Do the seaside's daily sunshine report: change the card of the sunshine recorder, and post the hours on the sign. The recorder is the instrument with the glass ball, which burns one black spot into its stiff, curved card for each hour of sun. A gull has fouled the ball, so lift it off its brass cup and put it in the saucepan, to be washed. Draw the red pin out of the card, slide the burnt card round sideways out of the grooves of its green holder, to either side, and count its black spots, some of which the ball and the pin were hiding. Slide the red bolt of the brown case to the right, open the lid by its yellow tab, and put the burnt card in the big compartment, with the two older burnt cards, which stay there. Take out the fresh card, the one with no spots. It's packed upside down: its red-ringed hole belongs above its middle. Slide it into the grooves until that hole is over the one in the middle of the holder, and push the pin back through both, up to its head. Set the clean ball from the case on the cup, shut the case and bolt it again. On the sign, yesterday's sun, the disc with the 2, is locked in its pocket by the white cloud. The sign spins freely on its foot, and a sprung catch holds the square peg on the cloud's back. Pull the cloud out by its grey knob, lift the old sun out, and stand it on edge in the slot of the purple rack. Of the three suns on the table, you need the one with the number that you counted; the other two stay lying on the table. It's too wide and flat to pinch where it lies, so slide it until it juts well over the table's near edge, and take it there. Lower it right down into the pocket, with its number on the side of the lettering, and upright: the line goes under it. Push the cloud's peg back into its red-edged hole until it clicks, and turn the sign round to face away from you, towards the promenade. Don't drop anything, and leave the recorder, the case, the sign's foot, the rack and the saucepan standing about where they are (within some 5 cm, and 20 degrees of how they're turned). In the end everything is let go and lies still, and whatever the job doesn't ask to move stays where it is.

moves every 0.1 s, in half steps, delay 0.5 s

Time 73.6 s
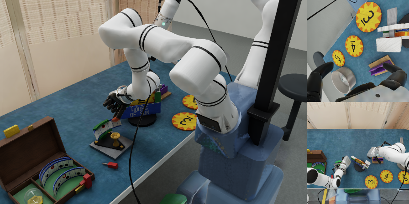C533 R508629529554584502417554487098e566523517 L458668476473592471482525595002e480556433

hold
L503500500500504500500
L506498501502508499500
L506498501503508498500
L503500500503506498500
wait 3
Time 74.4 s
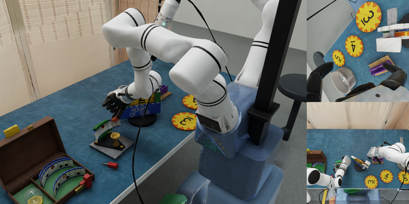C533 R508629529554584502417554487098e566523517 L458668476473591470480526595002e481556435

hold
hold
hold
hold
L497500500498496501500
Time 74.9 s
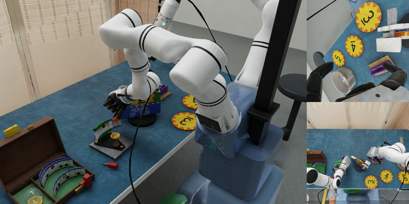C533 R508629529554584502417554487098e566523517 L458668477472592472484524596002e480556433

L495502497497490502500
L493502498495488504500
L490502497495486504500
L490502497497486502500
L493502498497488502500
L496502498497494502500
hold
